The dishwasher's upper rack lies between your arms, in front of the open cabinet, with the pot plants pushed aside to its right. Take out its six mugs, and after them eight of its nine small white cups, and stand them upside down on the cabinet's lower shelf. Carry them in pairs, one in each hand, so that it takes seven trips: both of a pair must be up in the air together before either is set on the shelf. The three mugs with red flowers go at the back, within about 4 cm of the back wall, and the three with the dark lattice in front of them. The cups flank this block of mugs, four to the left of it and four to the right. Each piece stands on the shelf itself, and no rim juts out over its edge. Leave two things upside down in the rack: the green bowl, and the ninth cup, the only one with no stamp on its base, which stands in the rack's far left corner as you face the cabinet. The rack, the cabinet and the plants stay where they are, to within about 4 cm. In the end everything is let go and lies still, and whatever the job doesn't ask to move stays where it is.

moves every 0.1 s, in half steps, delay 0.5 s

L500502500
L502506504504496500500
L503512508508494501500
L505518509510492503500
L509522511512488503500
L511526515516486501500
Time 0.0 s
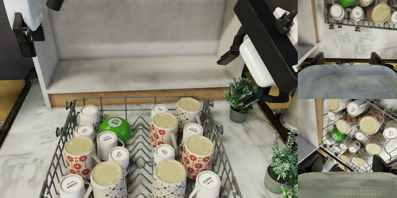C536 R544577366445579528533551420089 L431576400499600498489502599089

L513530515518486500500
L515534513520486500500
L517534514522484498500
L519534514525484494500
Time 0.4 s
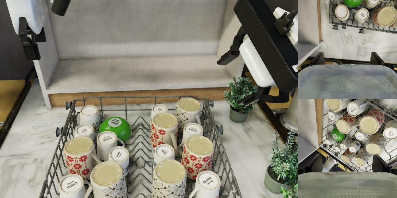C536 R544577366445579528533551420089 L432578402498600504482496598089

L523536510527486490500
L526536506525488488500
L528536501525490486500
L531534495524492482500
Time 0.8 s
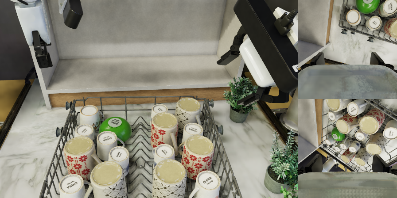C536 R544577366445579528533551420089 L436585406498598520468480593089

L533536487522494480500
L534534481520496478500
L533536473518500476500
L531534467515504473500
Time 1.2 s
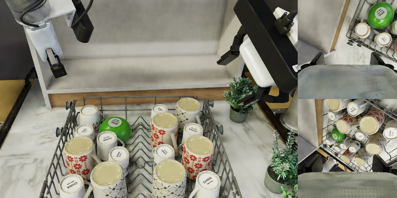C536 R544577366445579528533551420089 L442591408505592540455467583089

L528536458511506473500
L523536452507508472500
L519538446504512476500
L513538443502514476500
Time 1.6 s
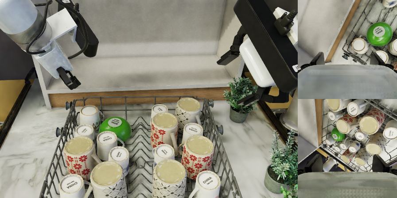C536 R544577366445579528533551420089 L450597404520582553445464576089

L507538440498514478500
L502538440496514482500
L498536440493514483500
L491538441491516485500
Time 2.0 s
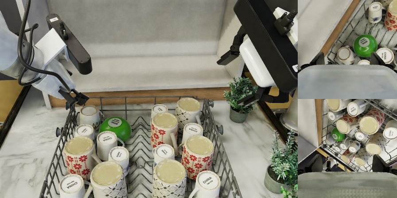C536 R544577366445579528533551420089 L456603395537574556442472576089

L487536447491516487500
L484534454493512491500
L484530458493512493500
L485526464492512495500
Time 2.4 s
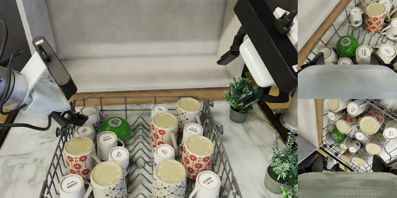C536 R544577366445579528533551420089 L458611380557567548446486583089

L486520475494508497500
L490514481496506498500
L493510487
L496506496
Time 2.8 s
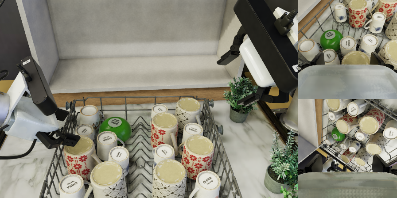C536 R544577366445579528533551420089 L456616371566565539453495588089

hold
hold
hold
hold
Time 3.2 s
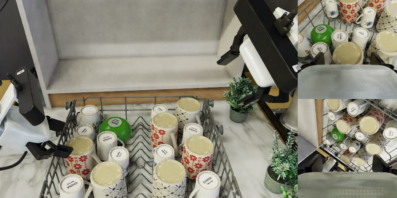C536 R544577366445579528533551420089 L454620365569564532458500591089

R498502502
R494504503500504504500
R487510509497510506500
R481518510497514508500
R476522516497520512500
R474528518495522514500
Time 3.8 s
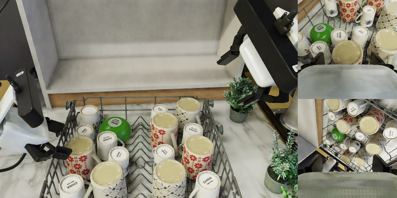C536 R544577366444579527533551420089 L453620365569564532458500591089

R470532521495522514500
R468536525495524516500
R466540525492526517500
R467544527490526519500
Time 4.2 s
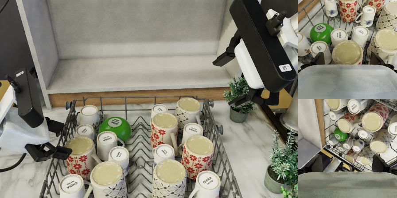C536 R540580368442575531519550416089 L453620365569564532458500591089

R467546527490526519500
R469548529490524519500
R471552529490522519500
R475554530488522519500
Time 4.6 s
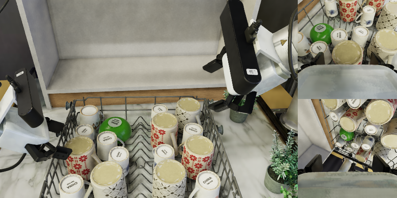C536 R533586372439570538497546411089 L453620365569564532458500591089

R479554528486522519500
R483554529486520517500
R485556527487516515500
R487554527487514513500
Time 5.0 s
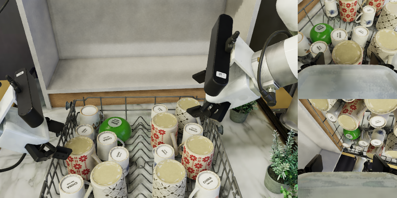C536 R527594377436564543476536410089 L453620365569564532458500591089

R492552525489514511500
R496548524489514511500
R498544520489512509500
R498538518491508507500
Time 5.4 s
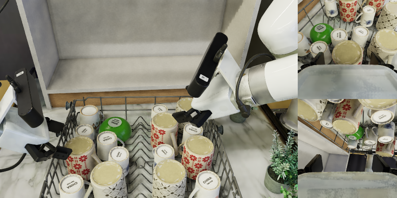C536 R522604382434559546457520412089 L453620365569564532458500591089

R499530514491506505500
R501524510494506501500
R501512506
R500506504
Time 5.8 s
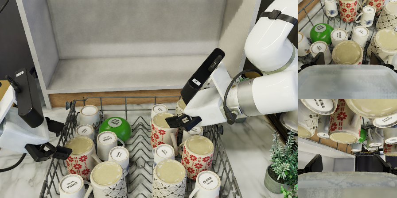C536 R520614387433557547447507416089 L453620365569564532458500591089

hold
hold
hold
hold
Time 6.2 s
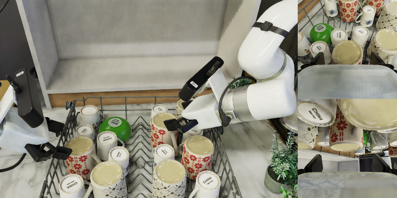C536 R520619389433558547443500418089 L453620365569564532458500591089

R493508505 L506508505
R487516509 L511518507
R485522513 L515522511
R485522513 L515522509
R485520511 L513520509
R485520511 L513522509
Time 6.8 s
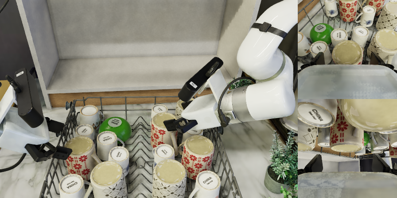C536 R519620390433558547443500418089 L454621365570564532458500591089

R483520512500500502500 L515522509
R483520512 L515522509
R485522513 L515522509
R485520511 L513522509
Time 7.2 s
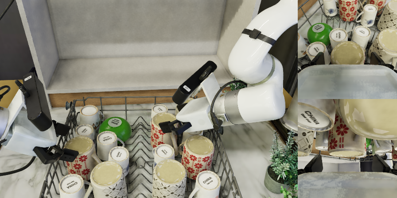C536 R517624392433558547443500418089 L457625367570564532458500591089

R491512507500500500471 L506512505500500502472
R498502502500500500471 L502504502500500502472
R500498500500500500479 L502500502500498500479
R500500500500500500482 L500500502500498500481
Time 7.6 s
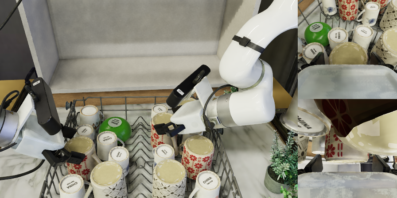C536 R513628395432557547443499418089 L460629369570564532458500591089

R500500500500500500482 L500500500500500500481
R500500500500500500482 L500500500500500500481
R500474500 L500474502
R500448500 L500448502
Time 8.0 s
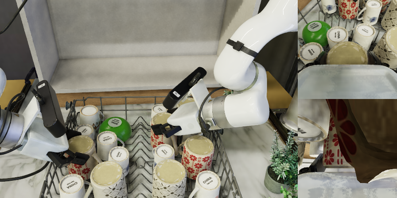C536 R512630396433557547443499418080 L461631369569565532458500591080

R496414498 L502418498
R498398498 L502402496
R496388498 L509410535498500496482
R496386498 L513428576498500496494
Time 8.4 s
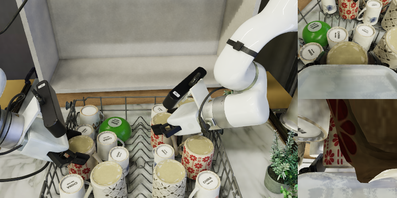C536 R512629396433557547443500418080 L461630369569565532458499591080

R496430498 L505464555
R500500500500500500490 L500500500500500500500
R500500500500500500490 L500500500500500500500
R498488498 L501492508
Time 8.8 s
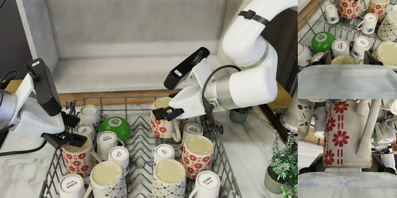C536 R512613396433558547443501418080 L461614371569565533459498591064

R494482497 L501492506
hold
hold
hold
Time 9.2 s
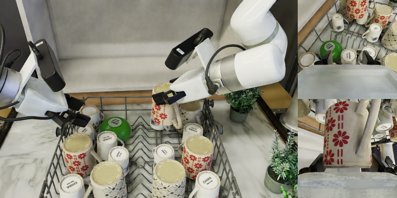C536 R513604396434558547443501418080 L462608379569564533458499591061

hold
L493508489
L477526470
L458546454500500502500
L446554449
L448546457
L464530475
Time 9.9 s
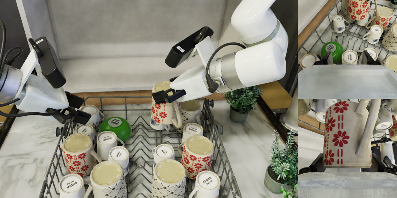C536 R512602396433557547443500418080 L462607379570564533458500591061

L487512491
hold
hold
hold
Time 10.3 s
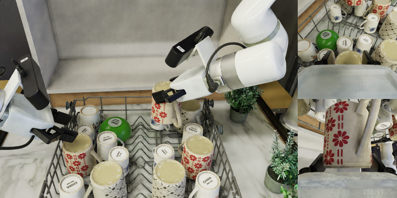C536 R512602396433557547443500418080 L454616370569564533457500590061

hold
L500500500500500500528
L500500500500502500528
L500500500500502500521
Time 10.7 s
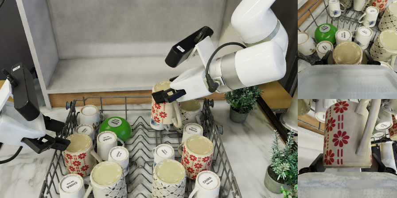C536 R512602396433557547443500418080 L451618368569565533458500591061

L500500500500500500506
hold
hold
hold
L506510505
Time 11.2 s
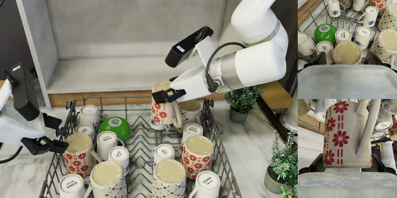C536 R512602396433557547443500418080 L451618368569565532458500591086

L513518507
L517522510
L517522508
L515522507
L515522509
L515522509
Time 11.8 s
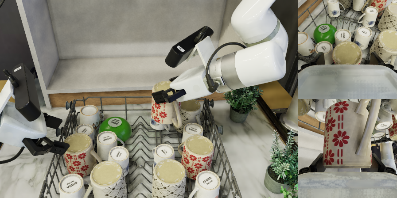C536 R512602396433557547443500418080 L452620368570564532458500591089

L515522509
L517522508
L517522508
L510514505502500500472
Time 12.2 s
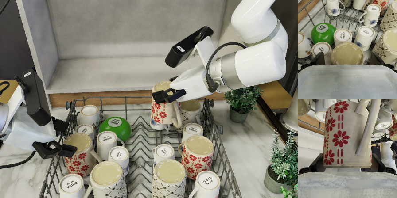C536 R512602396433557547443500418080 L455624370570564532458500591089

L502504502500500500472
L500500498500500500479
L500500500500500500482
L500500500500500500482
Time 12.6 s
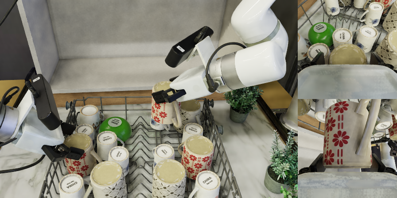C536 R512602396433557547443500418080 L459628372570564532458500591089

L500500500500500500482
L500474500
L500448500
L504416498
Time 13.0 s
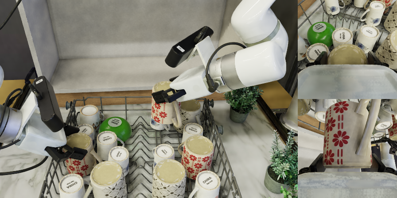C536 R512602396433557547443500418080 L459630372569564532458500591079

L502402498
L504392496
L502394496
L504434496
L504476496
hold
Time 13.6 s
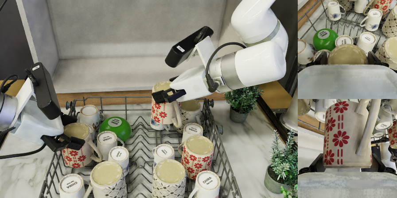C536 R512602396433557547443500418080 L459618372568565533458498591079

hold
hold
R496500518500504500490
R484502569502516502490
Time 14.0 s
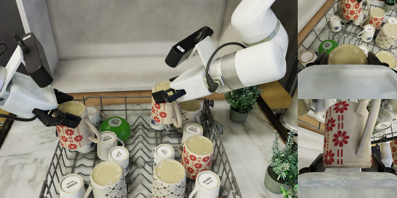C536 R512602396433557547443500418080 L459602372569564532458499591079

R473506636504532502490
R478512693504546502490
R493512730504554502490
R516514744506556503490
R539514737506554503490
R555514708506548501490
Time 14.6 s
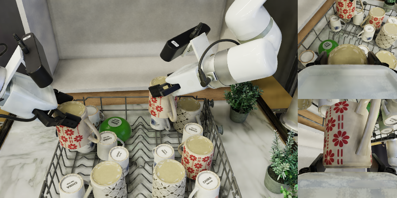C536 R509602410438556555433500425080 L459602372569564532458499591079

R553510662504538500490
R537508596502522500490
R515504536502508500490
R503502506
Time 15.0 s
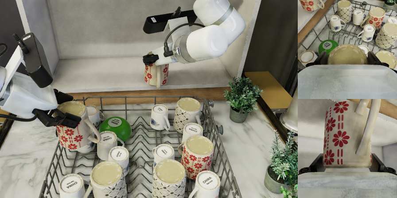C536 R511604460463552577410499457080 L459602372569564532458499591079

hold
hold
hold
L505498507500498498490
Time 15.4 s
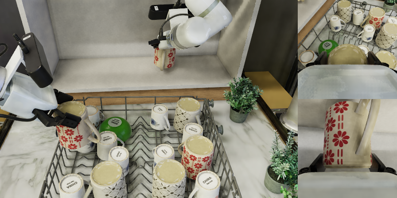C536 R519605482477550584403500474080 L459602372569564532458499591079

L520496528500488498490
L537494560502476500490
L552492589502466500490
L561490618502458498490
L563492644504452496490
L557496668504448498490
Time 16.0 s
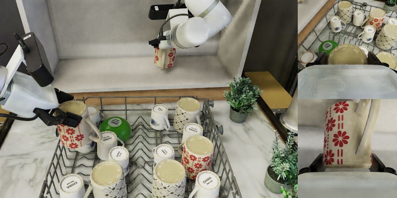C536 R519605482478550584403500474080 L460602374569564534456500590079

L543502685504446498490
L528506695504444498490
L510512700504446498490
L494514692504450498490
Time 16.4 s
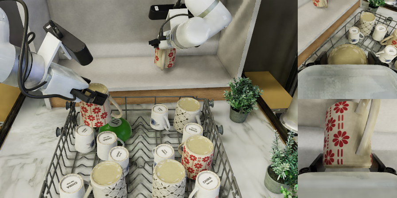C536 R519605482478550584403500474080 L471600395558562552434500575079

L478516673504456500490
L473516644502464500490
L472514608502472498490
L482510563502484498490
